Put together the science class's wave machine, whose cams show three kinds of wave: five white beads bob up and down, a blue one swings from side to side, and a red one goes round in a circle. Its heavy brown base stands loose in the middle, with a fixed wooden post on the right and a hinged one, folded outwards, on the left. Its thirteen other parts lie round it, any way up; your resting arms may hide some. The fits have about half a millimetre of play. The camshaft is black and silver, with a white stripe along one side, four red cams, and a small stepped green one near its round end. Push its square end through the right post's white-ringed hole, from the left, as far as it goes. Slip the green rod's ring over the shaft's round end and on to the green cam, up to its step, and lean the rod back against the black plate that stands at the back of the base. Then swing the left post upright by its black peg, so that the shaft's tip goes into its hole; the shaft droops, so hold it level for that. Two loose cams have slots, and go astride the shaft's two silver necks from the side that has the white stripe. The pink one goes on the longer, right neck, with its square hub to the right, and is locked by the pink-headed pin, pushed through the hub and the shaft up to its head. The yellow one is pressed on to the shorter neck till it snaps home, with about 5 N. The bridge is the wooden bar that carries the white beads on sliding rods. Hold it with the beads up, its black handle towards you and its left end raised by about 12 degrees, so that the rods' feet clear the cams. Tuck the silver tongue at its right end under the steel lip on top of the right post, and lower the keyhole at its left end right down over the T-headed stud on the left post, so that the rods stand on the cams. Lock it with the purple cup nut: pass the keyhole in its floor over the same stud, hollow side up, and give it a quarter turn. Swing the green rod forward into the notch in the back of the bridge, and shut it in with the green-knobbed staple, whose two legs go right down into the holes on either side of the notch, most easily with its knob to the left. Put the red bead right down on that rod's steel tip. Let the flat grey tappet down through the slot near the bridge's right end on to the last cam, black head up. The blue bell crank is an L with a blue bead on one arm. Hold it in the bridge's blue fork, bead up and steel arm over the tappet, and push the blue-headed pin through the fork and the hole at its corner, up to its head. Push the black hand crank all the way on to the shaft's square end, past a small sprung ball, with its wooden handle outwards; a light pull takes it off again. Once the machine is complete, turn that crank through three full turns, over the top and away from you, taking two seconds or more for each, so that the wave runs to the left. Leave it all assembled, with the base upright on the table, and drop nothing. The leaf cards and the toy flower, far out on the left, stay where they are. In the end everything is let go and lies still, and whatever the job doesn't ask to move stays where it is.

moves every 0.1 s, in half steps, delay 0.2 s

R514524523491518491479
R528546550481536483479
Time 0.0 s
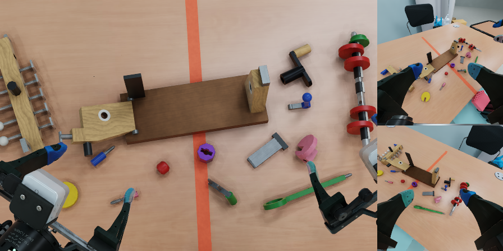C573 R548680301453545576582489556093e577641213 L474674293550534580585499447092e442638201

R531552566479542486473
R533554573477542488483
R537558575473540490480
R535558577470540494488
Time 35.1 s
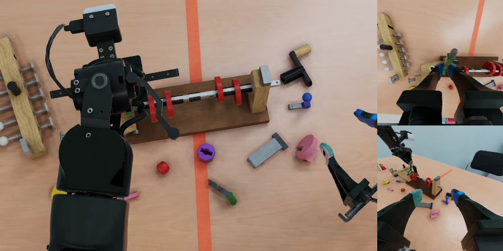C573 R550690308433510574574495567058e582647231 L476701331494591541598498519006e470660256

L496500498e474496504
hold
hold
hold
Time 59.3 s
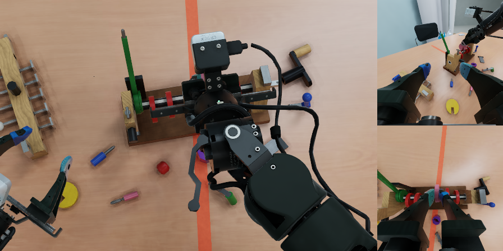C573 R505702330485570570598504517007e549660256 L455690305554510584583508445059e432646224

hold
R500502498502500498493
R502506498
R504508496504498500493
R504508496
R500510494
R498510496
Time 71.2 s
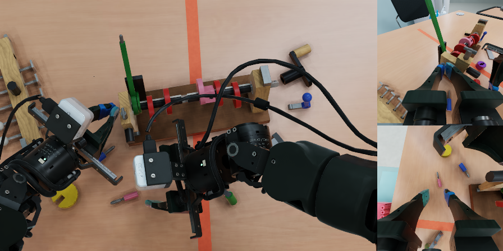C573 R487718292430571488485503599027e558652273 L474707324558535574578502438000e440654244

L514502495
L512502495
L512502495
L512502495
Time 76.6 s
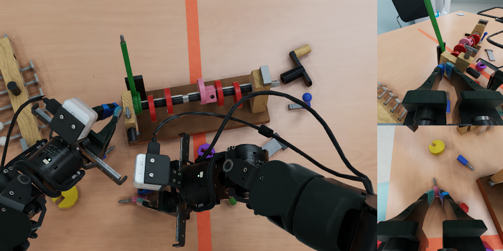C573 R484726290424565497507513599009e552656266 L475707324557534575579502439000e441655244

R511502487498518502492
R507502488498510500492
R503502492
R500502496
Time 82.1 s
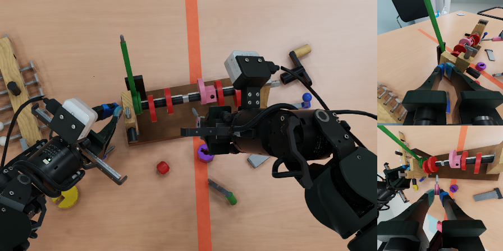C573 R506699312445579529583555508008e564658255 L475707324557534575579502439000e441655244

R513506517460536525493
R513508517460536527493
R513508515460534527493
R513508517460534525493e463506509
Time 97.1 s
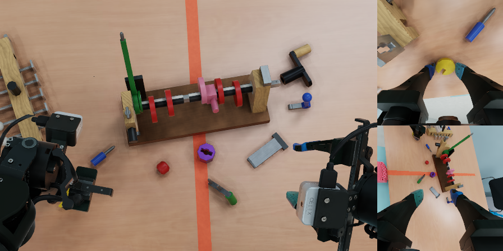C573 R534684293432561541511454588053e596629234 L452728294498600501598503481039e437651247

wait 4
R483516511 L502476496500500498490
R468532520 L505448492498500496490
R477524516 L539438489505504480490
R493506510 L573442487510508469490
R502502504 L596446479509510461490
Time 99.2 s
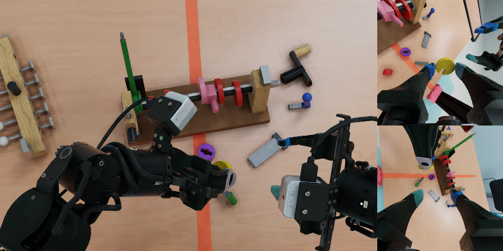C573 R530688296432561541511453588053e593634235 L518694297581557515557432454039e447658243

L516500507500498494490
L496504502
L496502502
L496502502
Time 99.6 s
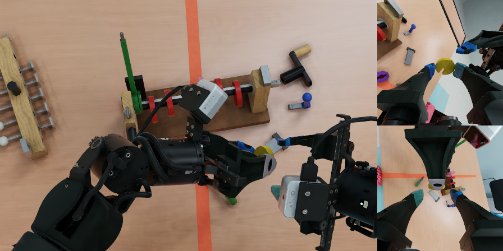C573 R530688296432561541511453588053e593634235 L526691299588546515547426451039e453660246

L496504502
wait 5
R494508504
R488514505
R486516505
R488514503502498502500
R494508502
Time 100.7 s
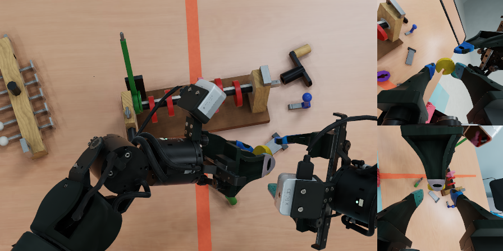C573 R529689297432561542512453587053e592636236 L526692299587546516548426452039e453660246

R492506501
R490508505
R488510505498500500500
R490510503
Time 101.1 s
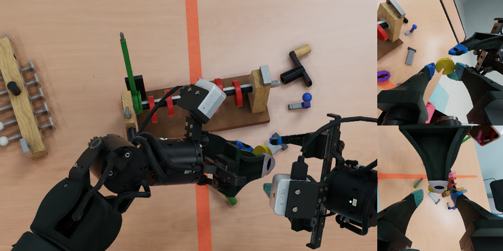C573 R528691297432560542512452587053e591638236 L526692299587546516548426452039e453660246

R492504499
R496502498
hold
hold
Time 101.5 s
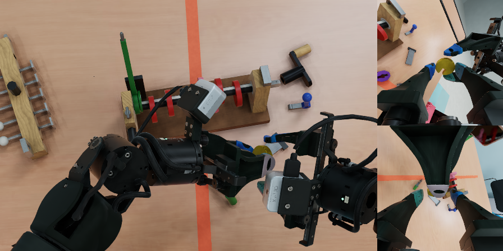C573 R526692298432560542512453587053e590640237 L526692299587546516548426452039e453660246

R498500500500498500460
R498500500500498500460
R500500498500500500460
R498500498500500500462
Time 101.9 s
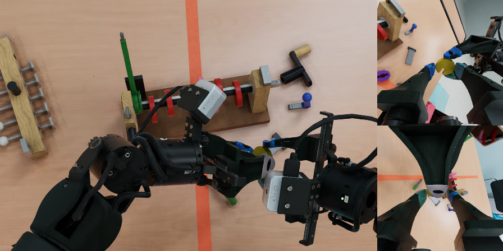C573 R526692298432561542511453587039e590640237 L526692299587546516548426452039e453660246

R498500500500500500462
R500500500500500500462
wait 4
L500498500500500498514
L500498500500500498512
L500500500500500500509
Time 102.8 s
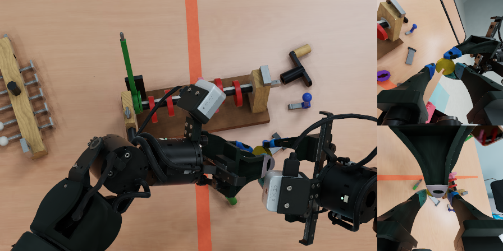C573 R526692298432561542511453587039e589640237 L526692299587546516548426452039e453660246

L500502496
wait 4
L478494494498502502500
L457486491494500502500
L438484500506486506500
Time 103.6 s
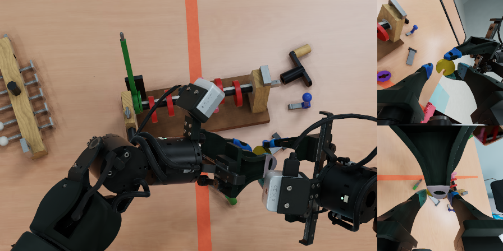C573 R526692298432561542511453587039e589640237 L525692299587547515547426452049e451659244

L431488505515476511500
L428494503523468514500
L421498506529462518500e474480422
R471498536501504488490 L418500502535466519506
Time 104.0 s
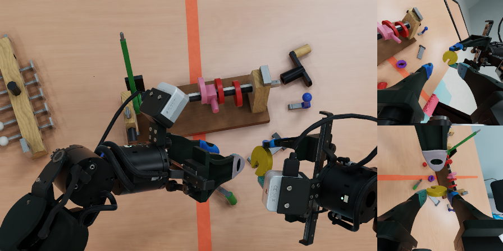C573 R526692298432561542511453587039e588642238 L511689300581550532559434454049e444656236

R443496572504508476490 L414498502539472517506
R417482598514504473490e429566591 L410502501541478519505
R419486598519500465490e426546609 L408506503543480521500
R423502595523494460490 L406506503543484521500
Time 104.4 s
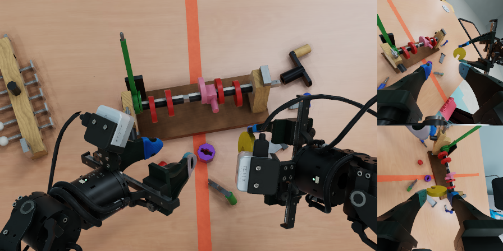C573 R518693309444569545508450586039e580649246 L493689303564546562577456454055e439651223

R421510593525490458490 L402508501543486521500
R438542580516494471490 L398508503545490519500
R451564569509498487490e437490572 L396510502547496519500
R483560537503502492490e471486544 L391512504545506517500
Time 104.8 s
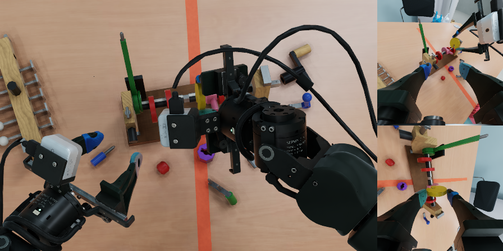C573 R503696326460574553489438578039e565655263 L474688304552529581586484451056e436646219

R501536512 L391510506545514515500
R500512502 L429506509525508510500
L474510504
R496496504 L504502498
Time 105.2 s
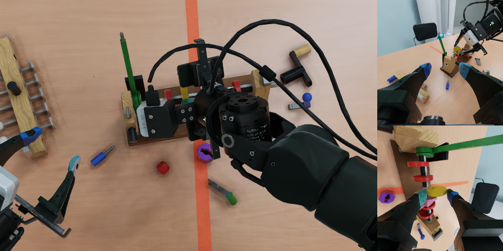C573 R501705329463576554487439578039e559654269 L454689306554511584583508445056e433646222

R496496504 L506500500
R496496504 L504500500
R498496504
hold
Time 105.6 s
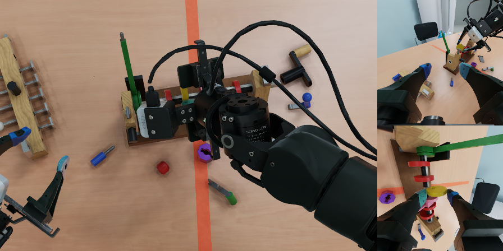C573 R501705330463576554488438578039e559654269 L454690306554511583583508445056e433646224

hold
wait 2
R504504500500498500490
R506510500
R510512503502498500490
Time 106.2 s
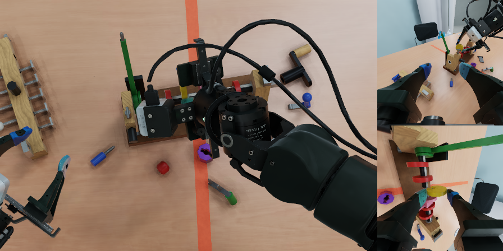C573 R500705330462575554488438577039e559654269 L455690305554511583583508445056e433646224

R512508503
R510504501
R504502500
hold
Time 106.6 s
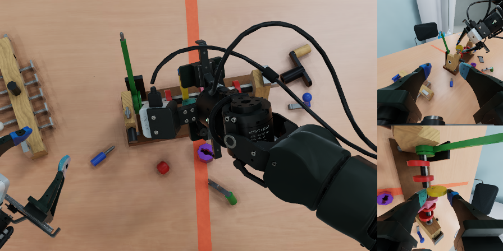C573 R501706330461575554487437577039e559654269 L455690305554511583583508445056e433646224

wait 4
R502504498
R500506496498500498490
R498508494
R498508494
R498508494
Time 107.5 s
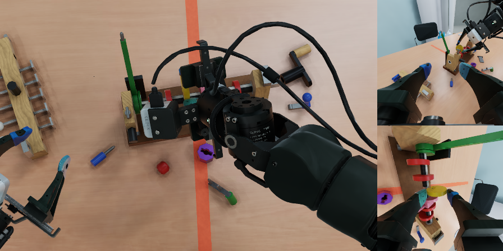C573 R502706330462575554487437577039e559654269 L455690305554511583583508445056e433646224

R498508496
R500508494
R505508492
R505510492
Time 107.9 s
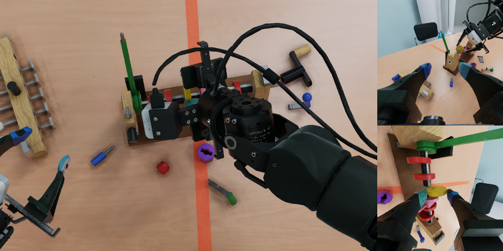C573 R502707330462575555487437576039e559654269 L455690305554511583583508445056e433646224

R505512490
R503512490
R501514490
R501512492
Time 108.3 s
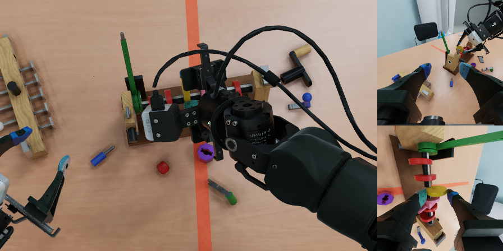C573 R502708329461574555487437576039e559654269 L455690305554511583583508445056e433646224

R503514492
R503514490
R503516490
R507520488
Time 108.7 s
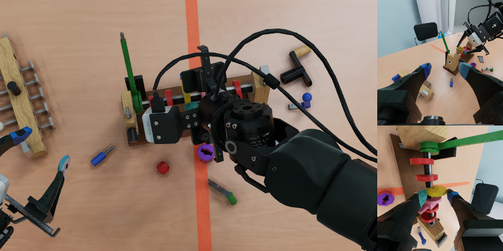C573 R502708329461574555487436576039e559654269 L455690305554511583583508445056e433646224

R500500500500500500490
hold
hold
hold
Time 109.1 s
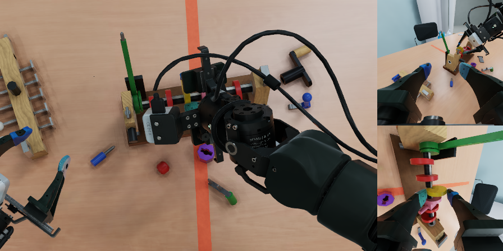C573 R502708329461574555487436576039e560654268 L455690305554511583583508445056e433646224

R502504494
R505506490496500500490
R503504490498500498490
R505504492
R505508490
R505512488
R505514488
R505514486
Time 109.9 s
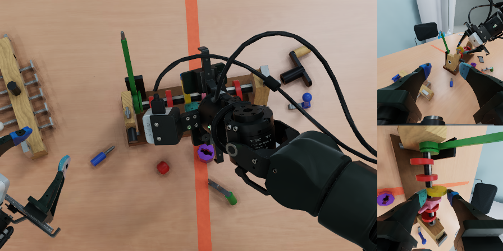C573 R502708329461573556487435575039e560654268 L455690305554511583583508445056e433646224

R501514486
R499518486
R499520486
R501522484
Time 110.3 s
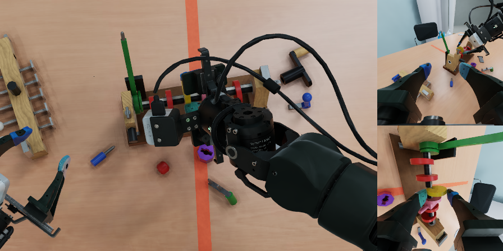C573 R502708329461572557487434574039e560654268 L455690305554511583583508445056e433646224

R503526484
R503528482494500500490
R503522484
R501514488
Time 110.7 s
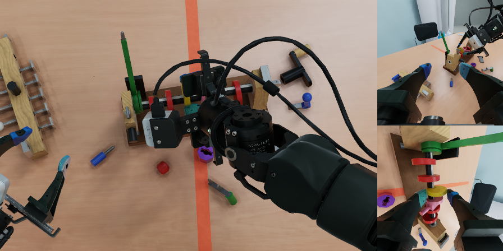C573 R502710329461573557488435575039e559654268 L455690305554511583583508445056e433646224

R501512488
R501510488
R501508490
R501508490
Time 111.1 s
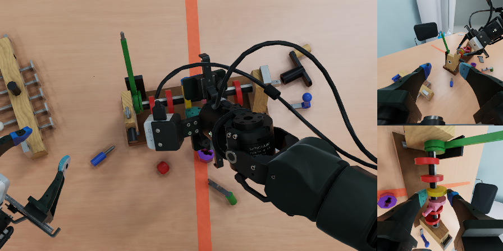C573 R502711328461573557487435575039e559655267 L455690305554511583583508445056e433646224

R501508490
R501508492
R501508492
R501508492
R501506492
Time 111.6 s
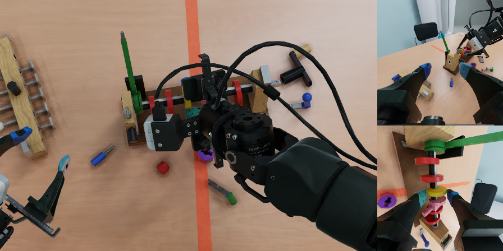C573 R502711328461573557488435575039e559655267 L455690305554511583583508445056e434646223

R501506492496500498514 L489514513491482513500
R501506492496500498508 L478528524482464527500
R499506492496498500505 L476526528478456522493
L476526526475454516493
R509488491 L480524529471452510492
R517474481498500500500 L486522529470452504495
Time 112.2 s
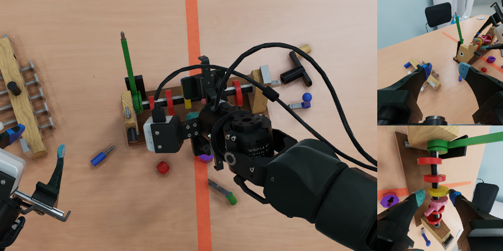C573 R502712328462574556487436575047e560655266 L449697311526533591593516468050e437648220

R520464477496506504500 L486522531470454498495
R515456481493510510500 L479520535470454498500
R503434492488522523495 L476522532468456496500
R498418502482532533500 L480524531467458492500
